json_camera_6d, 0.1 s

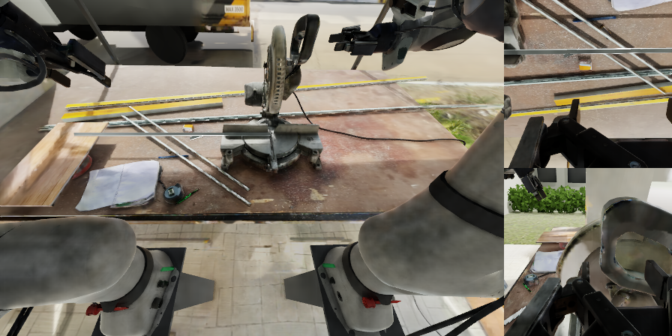R 260 -394 522, -100 6 5, -2 -84 55, 60. L -377 -195 386, -3 11 99, -100 1 -3, 88. Camera 611, 1 -59 -81
{"right": {"position": [0.260, -0.394, 0.522], "rotation": [-0.072, -0.544, -0.836, -0.019, -0.838, 0.546], "gripper": 0.060}, "left": {"position": [-0.377, -0.195, 0.386], "rotation": [0.015, 0.994, -0.108, -0.999, 0.012, -0.032], "gripper": 0.088}}

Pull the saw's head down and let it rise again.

{"right": {"position": [0.262, -0.392, 0.525], "rotation": [-0.073, -0.592, -0.802, -0.011, -0.804, 0.595], "gripper": 0.060}, "left": {"position": [-0.377, -0.195, 0.386], "rotation": [0.015, 0.994, -0.108, -0.999, 0.012, -0.032], "gripper": 0.088}}
